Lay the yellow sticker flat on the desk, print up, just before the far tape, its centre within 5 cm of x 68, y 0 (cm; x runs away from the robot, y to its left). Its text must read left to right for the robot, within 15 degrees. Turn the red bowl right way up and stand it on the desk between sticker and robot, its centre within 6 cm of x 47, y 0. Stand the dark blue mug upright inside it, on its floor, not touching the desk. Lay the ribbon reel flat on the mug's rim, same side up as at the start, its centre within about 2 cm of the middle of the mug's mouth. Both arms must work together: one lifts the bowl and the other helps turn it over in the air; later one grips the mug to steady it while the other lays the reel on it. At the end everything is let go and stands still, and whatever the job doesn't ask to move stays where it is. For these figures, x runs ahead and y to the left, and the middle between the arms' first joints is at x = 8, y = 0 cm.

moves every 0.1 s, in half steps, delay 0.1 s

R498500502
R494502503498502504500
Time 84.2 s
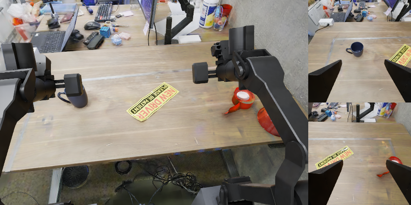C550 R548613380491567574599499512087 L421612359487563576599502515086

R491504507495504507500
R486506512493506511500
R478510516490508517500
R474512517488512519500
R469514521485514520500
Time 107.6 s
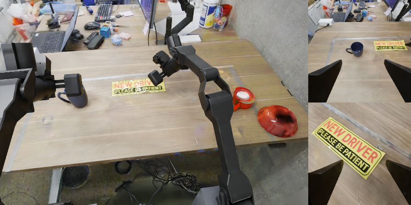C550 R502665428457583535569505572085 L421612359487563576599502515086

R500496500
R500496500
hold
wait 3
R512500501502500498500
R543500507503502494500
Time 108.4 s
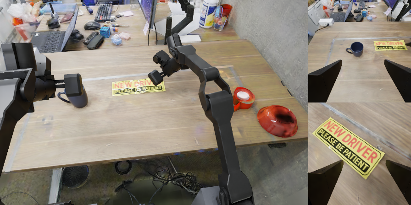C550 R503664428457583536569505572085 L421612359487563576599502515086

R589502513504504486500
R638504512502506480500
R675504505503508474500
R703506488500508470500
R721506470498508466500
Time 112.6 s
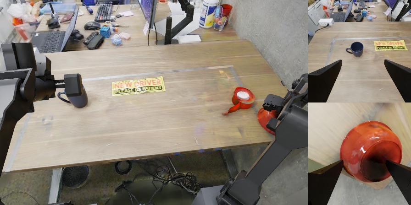C550 R628673370519596519564473572085 L421612359487563576599502515086

R500500500
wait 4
R500504500
hold
hold
hold
R500506500
R500506500
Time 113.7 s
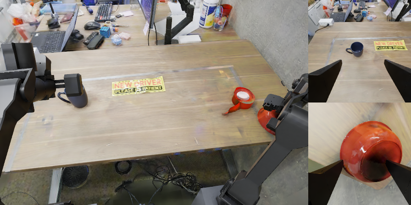C550 R628673370519596519564473572085 L421612359487563576599502515086

R497506494502500498500
R492506485
R488506482
R488506480500500500500
R488510482502498498500
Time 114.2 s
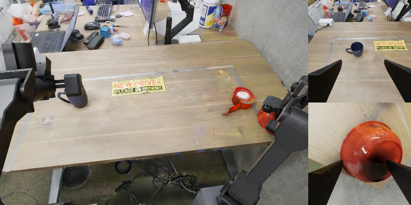C550 R627673369521595521564470571087 L421612359487563576599502515086

R488510482
R488508480
R486508478500500500500
R486508480
R488510482500500500500
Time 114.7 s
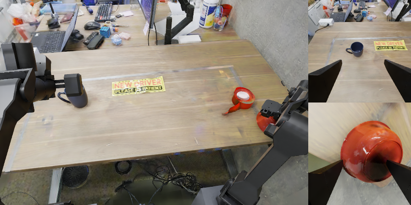C550 R625674365523594524562467571087 L421612359487563576599502515086

R488508484500498500500
R488510482
R486510482500498500500
R488510482
R488510484
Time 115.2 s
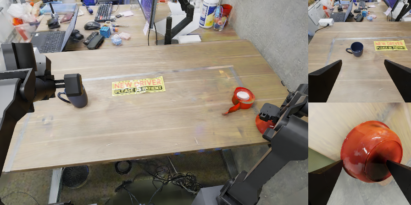C550 R623674362524593526561464571087 L421612359487563576599502515086

R490508485500500500500
R490510485
R490508485
R491506489
R491508489
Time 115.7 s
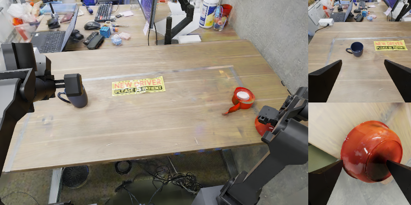C550 R622674359525593528561463570087 L421612359487563576599502515086

R491510489500500500500
R490510487
R491510487
R491508487
R491508487
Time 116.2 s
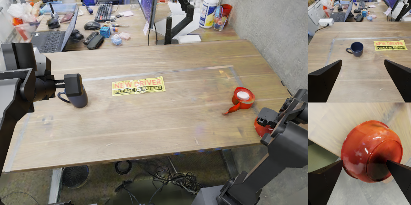C550 R620674358526592529560461570087 L421612359487563576599502515086

R490510487498498502500
R490510487
R493510489
R495508493
R495508495
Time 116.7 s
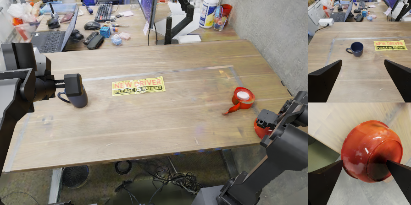C550 R620674356526592530560460570087 L421612359487563576599502515086

R495510495
R497510496
R500500500500500500500
hold
hold
R498504498
hold
hold
R498504498
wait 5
R498494498
R498486498
R497492494509498491500
R495500491520498482500
R497502494518498486500
R497500496516498488500
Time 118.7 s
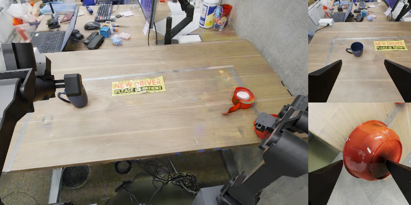C550 R618674354531588535557453568086 L421612359487563576599502515086

R498498496520498484500
R495504491520498484500
R497500494520498484500
R497498492518498484500
R497496494518498486500
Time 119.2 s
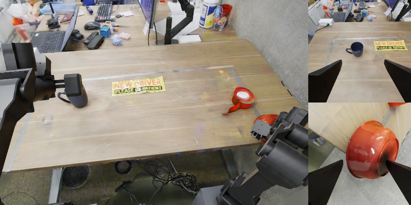C550 R617675352540578548549437560086 L421612359487563576599502515086

R498496498513498490500
R498496498513498490500
R498496496516498488500
R497496494518498486500
R498496496516498488500
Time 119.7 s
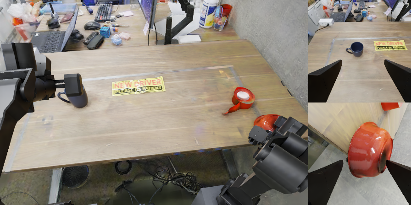C550 R616675351547566558542425552086 L421612359487563576599502515086

R500498500513500490500
R502502502513498490500
R505502505509498493500
R507502507
R507500509
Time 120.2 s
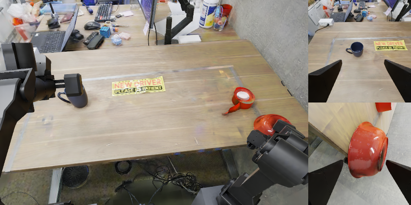C550 R616676351550557565535418544086 L421612359487563576599502515086

R505502507
R505498507
R503498504
R504496502
R502498502500502498460
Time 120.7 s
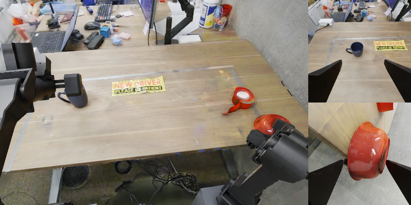C550 R617677352550557565535418545086 L421612359487563576599502515086

R502496502500500498460
R502496502500500498460
R502498500502500500460
R502496502502500500460
R502498500500500500460
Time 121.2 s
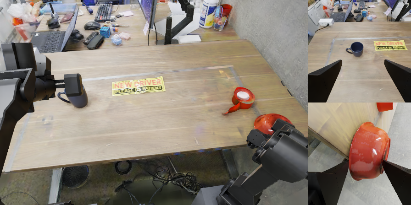C550 R617676352551556565535417545062 L421612359487563576599502515086

hold
hold
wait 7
R498476500
R496452498
R496434498507508511490
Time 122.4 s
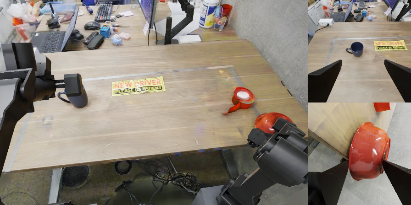C550 R617673352551556565535417544062 L421612359487563576599502515086

R498428498515518524490
R500424498521522529490
R500422498521522527490
R498424498519522526490
R496422500519520526490
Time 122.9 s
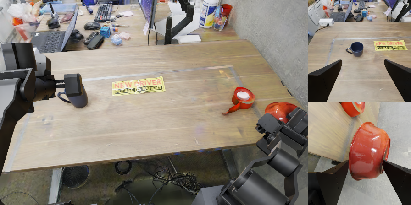C550 R617655352550557565555421526062 L421612359487563576599502515086

R498454500512512518490
R500484500503504506490
hold
hold
hold
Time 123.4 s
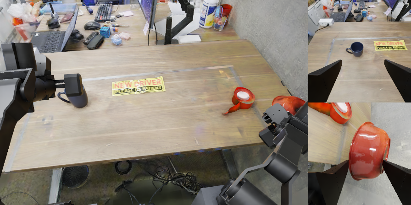C550 R617647352550558565565426516062 L421612359487563576599502515086

hold
R500500504
R492498513506498501490
R480498530511496505490
R469500545517492510490
R455502557520490515490
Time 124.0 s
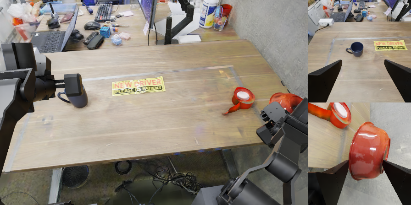C550 R615646356548555568566426514062 L421612359487563576599502515086

R442498568524486517490
R427498574526484521490
R412498576529480528490
R396496576530478532490
R379494572530474536490
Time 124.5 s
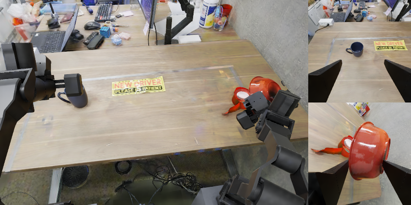C550 R598645374529545585576436507062 L421612359487563576599502515086

R364494562528472540490
R353494551525468545490
R345492536522466549490
R336490521518462552490
R332490504514460554490
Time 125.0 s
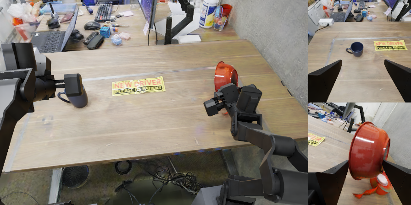C550 R563643388493527596592465517062 L421612359487563576599502515086

R334488486508460553490
R339488469504458553490
R348486454500458552490
R360488443496458550490
R373488435493458545490
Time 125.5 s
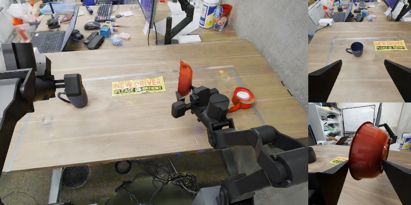C550 R523639382453509588588506547062 L421612359487563576599502515086

R388488428491460541490
R404488426490462537490
R420490430488466533490
R437490438489470527490
R452494448490476519490
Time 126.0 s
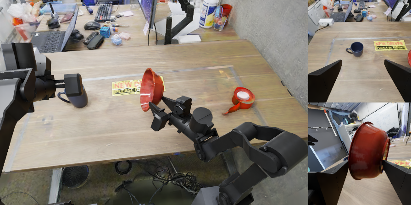C550 R498636366427495569562537569062 L421612359487563576599502515086

R468496462492482513490
R481498478495490507490
R493500489
hold
hold
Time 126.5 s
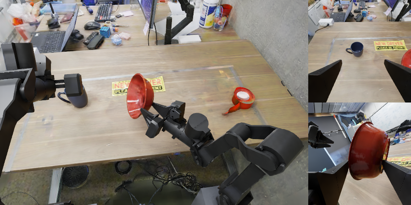C550 R491635359421491561551545573062 L421612359487563576599502515086

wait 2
L517502506498504496500
L561502525494514481500
L620504540486524466500
L672508543477532453500
L706512531468536450500
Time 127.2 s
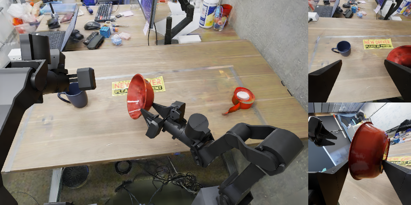C550 R492635359421491561551545573062 L437613364506569572599487504086

L718516510459536453500
L703520486456530461500
L664516473463524469500
L603510478476514483500
L541504491489506493500
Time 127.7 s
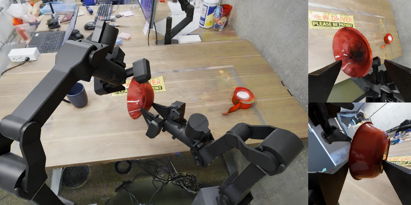C550 R492635359421491561551545573062 L484618364545579542588454491086

L508500497
hold
hold
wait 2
L506504503500500500473
L509510505502500498473
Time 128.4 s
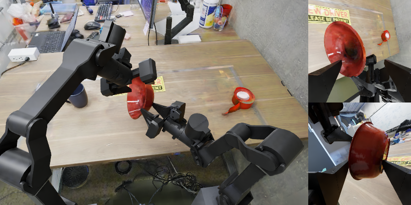C550 R492635359421491561551545573062 L487618363547579539587452492079

L514512504500502498486
L508510503500500500507
L506506503500500500478
L508510503500500500482
L507508505500500498495
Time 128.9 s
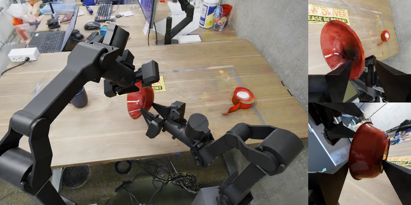C550 R492635359421491561551545573062 L489620364548578539587451491039

L507510505498502498507
L506506503
L504502502502500500493
L503504504500498500493
L505508505
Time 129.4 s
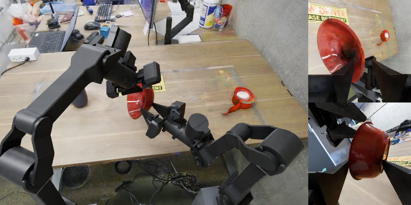C550 R492635359421491561551545573062 L491622365549578539586450490033

L506508503
L506508503
L504506502
L502504502500500500492
L504506502500500500492
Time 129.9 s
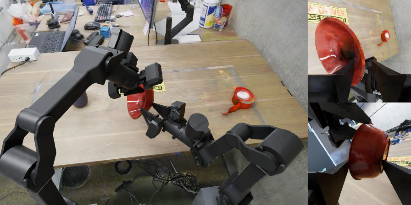C550 R492635359421491561551545573062 L492623365549578539586450491029

L505508505
L505508505
L506510503
L502506502
L500502500500500500474
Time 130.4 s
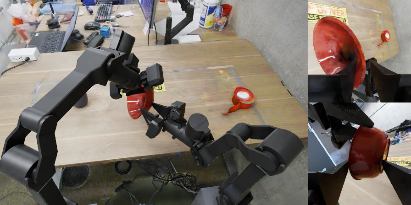C550 R492635359421491561551545573062 L493625366549578539586450491026

L500502500500500500474
L500500500500500500489
hold
hold
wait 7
R500500502500500500525
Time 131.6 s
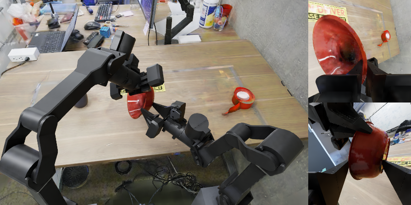C550 R492635359421491561551545573062 L493625366549578539586450491003

R500500500500500500525
R500500500500500500524
hold
hold
hold
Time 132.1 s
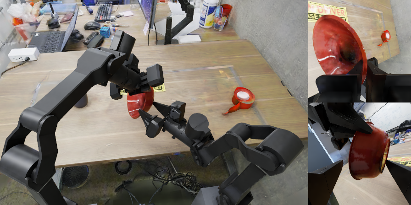C550 R492635359421491561551545573086 L493625366549578539586450491003

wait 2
R509498493
R518498486
R522498481
R522498483
R520498484
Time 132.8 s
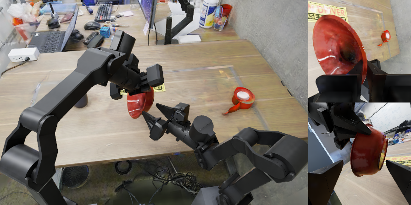C550 R495634356421491561551545573086 L493625366549578539586450491003

R518498486
R513498490
R511494491
R511492491
R511490491
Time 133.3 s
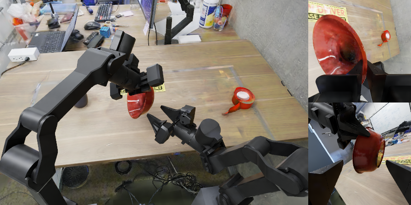C550 R499633353421491561551545573086 L493625366549578539586450491003

R509492493
R509494493
R509494495
R507494495
R507496495
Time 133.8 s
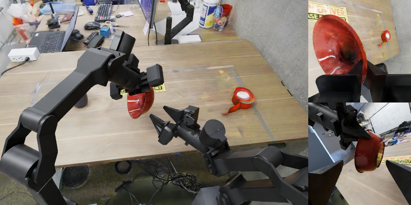C550 R501632352421491561551545573086 L493625366549578539586450491003

R507496495
R507496495
R507494495
R505494495
R505492495
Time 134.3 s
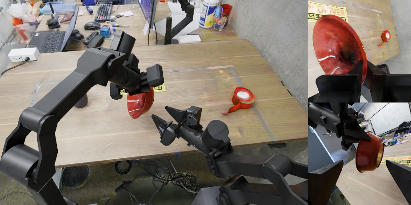C550 R503631350421491561551545573086 L493625366549578539586450491003

R507496495
R507496495
R507494495
R504496497
hold
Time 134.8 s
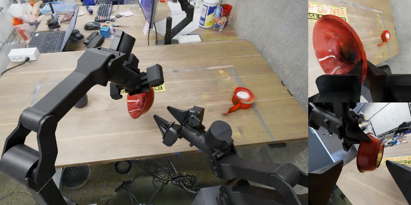C550 R504629349421491561551545573086 L493625366549578539586450491003

hold
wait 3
R500498504498502498500
R504502519497506496500
R508508537493510491500
R515512556491516489500
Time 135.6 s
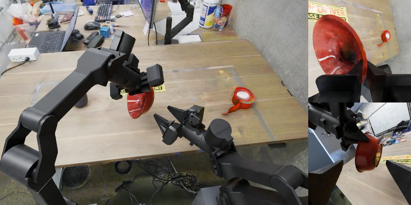C550 R505630351422493563554546571086 L493625366549578539586450491003

R524518573488522484500
R532522586484526480500
R543528598481530478500
R556532601479532477500
R572538603475534475500
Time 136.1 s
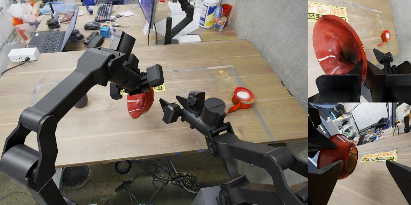C550 R513636371438514577574544551086 L493625366549578539586450491003

R587542601471536472500
R601544597469536472500
R611548586467536474500
R620548575465534474500
R628550562463532475500
